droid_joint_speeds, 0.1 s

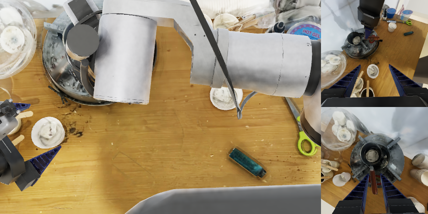R joints -76 -16 67 -83 -51 75 -37, 390 105 106, 30 24 -92, 50 -86 -6, 36. L joints 24 49 8 -130 80 54 138, 271 213 132, 43 -61 -67, -82 -57 -1, 88. Camera 148 19 880, 19 -1 -98, -5 -100 0

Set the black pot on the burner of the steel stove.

[-0.05, -0.28, -0.12, -0.57, -0.13, 0.28, 0.14, 0.35, 0.00, 0.00, 0.00, 0.00, 0.00, 0.00, 0.00, 0.14]
